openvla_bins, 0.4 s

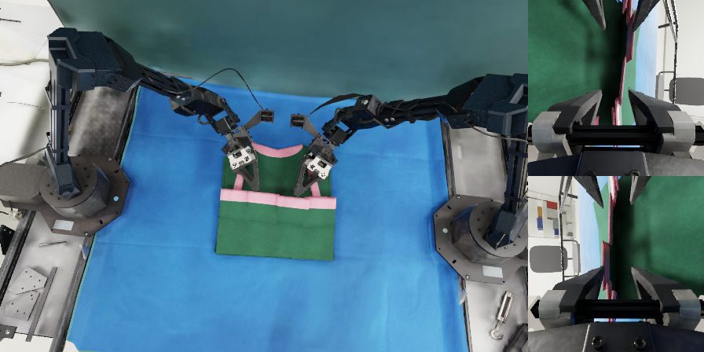R 83 33 864, -58 80 16, 6 -15 99, 38. L -20 18 867, 47 87 15, 0 16 -99, 37. Camera 852, 2 -40 -92

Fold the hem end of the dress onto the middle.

128 127 128 128 128 128 178 128 127 127 128 128 128 177
